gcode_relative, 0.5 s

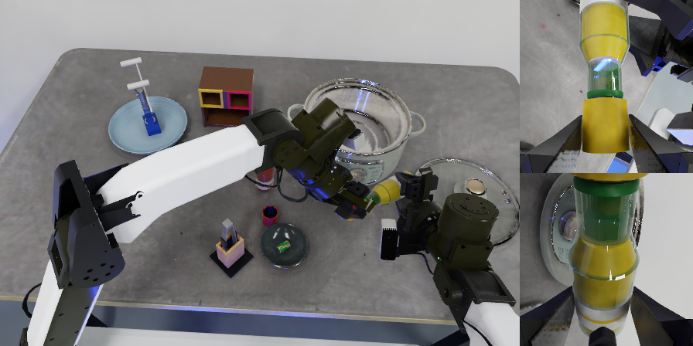R 307 -272 169, 90 19 -39, 37 14 92, 42. L 249 -180 178, -3 -62 -79, -74 -52 44, 33. Camera -78 -30 726, 58 2 -81, 5 -100 1

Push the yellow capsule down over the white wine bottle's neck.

T1 G91 G1 X0.0 Y0.0 Z0.0 A0.0 B0.0 C0.0 S0.0
T2 G91 G1 X6.3 Y-9.8 Z-0.1 A0.0 B0.0 C0.0 S21.9
